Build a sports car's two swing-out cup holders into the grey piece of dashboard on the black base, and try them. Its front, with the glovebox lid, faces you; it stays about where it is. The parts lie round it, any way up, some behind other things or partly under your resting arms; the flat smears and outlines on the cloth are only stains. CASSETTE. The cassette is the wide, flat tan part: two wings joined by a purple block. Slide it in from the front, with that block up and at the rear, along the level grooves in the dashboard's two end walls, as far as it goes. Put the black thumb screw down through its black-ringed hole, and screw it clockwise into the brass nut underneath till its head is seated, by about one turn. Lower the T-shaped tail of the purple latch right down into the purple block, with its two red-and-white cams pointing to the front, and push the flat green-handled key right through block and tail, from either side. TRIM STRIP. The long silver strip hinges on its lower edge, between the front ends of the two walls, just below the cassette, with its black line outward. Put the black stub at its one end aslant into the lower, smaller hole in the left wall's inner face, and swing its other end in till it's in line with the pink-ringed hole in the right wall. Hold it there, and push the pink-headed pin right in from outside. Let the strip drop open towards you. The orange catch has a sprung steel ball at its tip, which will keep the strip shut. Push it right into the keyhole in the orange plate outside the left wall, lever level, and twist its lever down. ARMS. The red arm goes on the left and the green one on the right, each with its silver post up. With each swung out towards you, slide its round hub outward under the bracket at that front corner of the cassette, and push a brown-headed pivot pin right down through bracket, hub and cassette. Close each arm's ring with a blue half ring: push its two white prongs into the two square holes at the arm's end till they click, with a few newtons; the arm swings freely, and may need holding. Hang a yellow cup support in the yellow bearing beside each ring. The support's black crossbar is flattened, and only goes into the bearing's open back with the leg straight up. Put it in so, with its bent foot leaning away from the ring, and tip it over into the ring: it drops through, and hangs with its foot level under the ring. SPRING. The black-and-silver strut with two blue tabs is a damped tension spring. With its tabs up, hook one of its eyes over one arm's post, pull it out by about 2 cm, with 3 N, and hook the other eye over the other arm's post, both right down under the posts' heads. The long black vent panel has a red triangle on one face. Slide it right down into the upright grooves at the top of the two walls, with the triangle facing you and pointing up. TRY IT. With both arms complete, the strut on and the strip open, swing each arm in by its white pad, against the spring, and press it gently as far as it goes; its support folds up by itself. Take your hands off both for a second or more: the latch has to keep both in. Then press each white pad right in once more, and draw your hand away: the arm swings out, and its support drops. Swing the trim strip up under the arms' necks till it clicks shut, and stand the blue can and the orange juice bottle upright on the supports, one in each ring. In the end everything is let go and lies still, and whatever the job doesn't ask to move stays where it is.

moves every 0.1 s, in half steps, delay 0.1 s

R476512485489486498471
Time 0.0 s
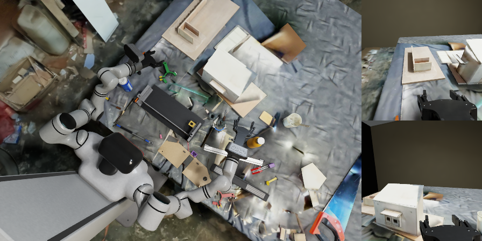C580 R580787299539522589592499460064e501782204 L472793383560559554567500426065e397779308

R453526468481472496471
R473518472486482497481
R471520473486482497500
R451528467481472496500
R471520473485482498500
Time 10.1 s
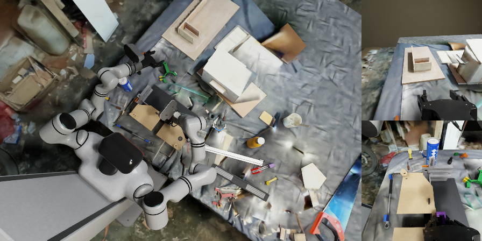C580 R483811311460587529559501581022e521759239 L472793383560559554567500426065e397779308

R515498519
R515498519
R514498517
R512498516
R514498517
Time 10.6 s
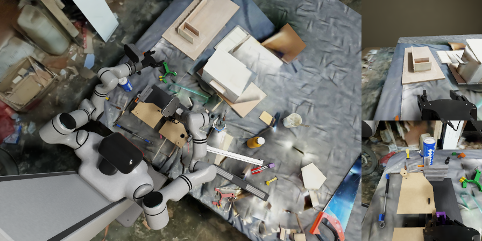C580 R485811314459587528559501581022e521757241 L472793383560559554567500426065e397779308

R514498517
R511498514
R508498512
R505498508
R505498508
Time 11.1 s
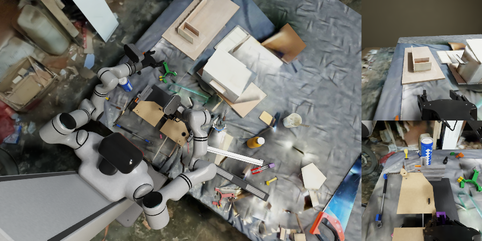C580 R487811316459587528559502581022e521756243 L472793383560559554567500426065e397779308

R505498508
R504498507
R504498507
R504498507
R504498507
R504498507
R504498507
R504498507
R502498503
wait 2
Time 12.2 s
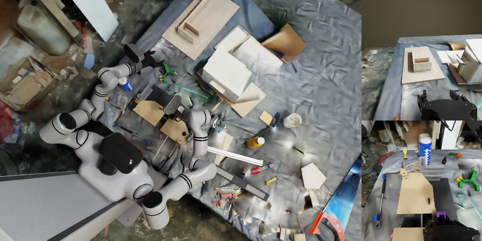C580 R487811316460587529559501581022e521755243 L472793383560559554567500426065e397779308

R510500515
R521500529
R526498538
R526498538
R516498521
R511498517
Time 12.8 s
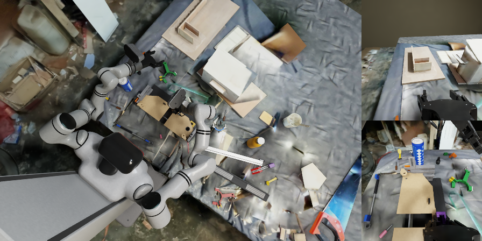C580 R493811324460587529560500580022e520750249 L472793383560559554567500426065e397779308

R511498517
R512498519
R509498513
R505498508
R505498508
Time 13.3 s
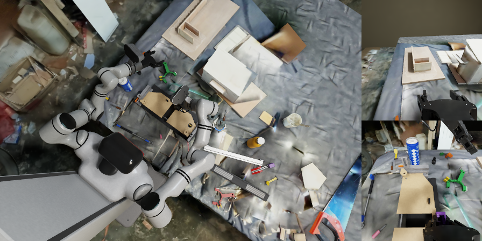C580 R496811328460587529560500580022e518746253 L472793383560559554567500426065e397779308

R506498510
R502498506
R502498506
R504500507
R500498504
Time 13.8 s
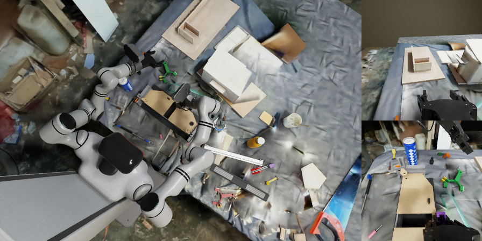C580 R498811330460587529560501580022e517743255 L472793383560559554567500426065e397779308

hold
hold
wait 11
R499498503503500501514
R499498503503500501510
R499498503501500502507
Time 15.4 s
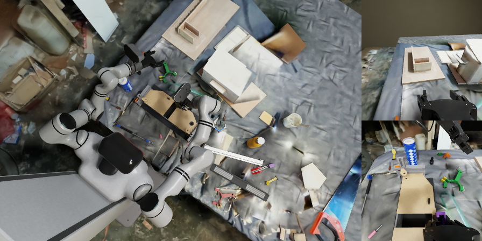C580 R498811331460587530560500580027e516743256 L472793383560559554567500426065e397779308

R498500497
R498500497
R497500495
R497500495
R498500497
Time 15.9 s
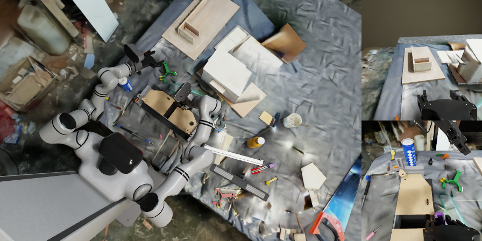C580 R498811331460586530560500580031e516742256 L472793383560559554567500426065e397779308

R500500496
R498500494
R497500495
R498500497
R500500496
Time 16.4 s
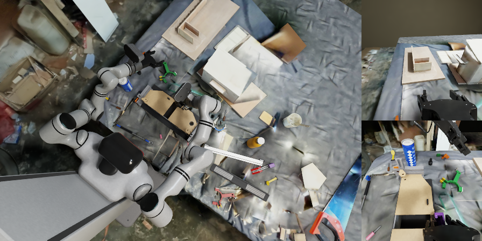C580 R498811331459586530560500580031e516742256 L472793383560559554567500426065e397779308

R498500494
R497500495
R498500497
R500500496
R498500494
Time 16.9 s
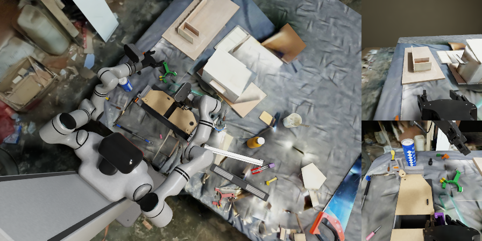C580 R498811331459586530560500580031e516742256 L472793383560559554567500426065e397779308

R498500494
R505484490
R514466484
R519458481 L477516493493506512470
R519458481 L453532490486514523470e448472559
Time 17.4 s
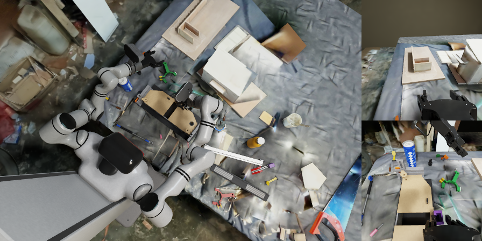C580 R500807330460586530560500580031e518741255 L471794382560560553566500425060e396779309

R510476486 L441534493484514527480e442464568
R501492490 L434534497487514527495
R495500492 L440534491484516527500
R495500492 L443532489483516525500
R496500493 L444532491486514526500
